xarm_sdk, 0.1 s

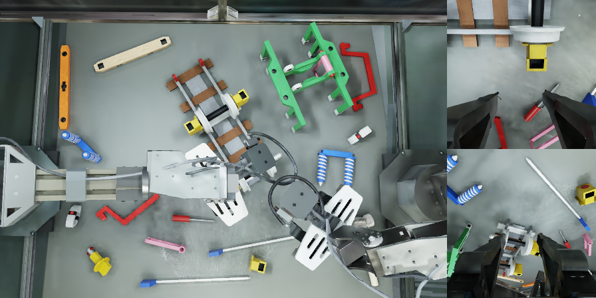R -41 -160 143, 22 27 -94, -80 60 -1, 44. L 8 19 111, 0 3 -100, -84 -54 -1, 43. Camera -4 0 845, 13 -1 -99, 1 -100 1
right.set_servo_cartesian([-41.3, -159.9, 143.1, -179.2, 20.4, -126.3])
right.set_gripper_position(558)
left.set_servo_cartesian([8.3, 18.5, 111.2, -179.2, 1.4, -57.5])
left.set_gripper_position(551)

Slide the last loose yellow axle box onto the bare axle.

right.set_servo_cartesian([-67.0, -144.7, 135.7, -178.9, 16.3, -121.8])
right.set_gripper_position(553)
left.set_servo_cartesian([7.4, 55.8, 115.2, -177.9, 3.3, -57.5])
left.set_gripper_position(558)
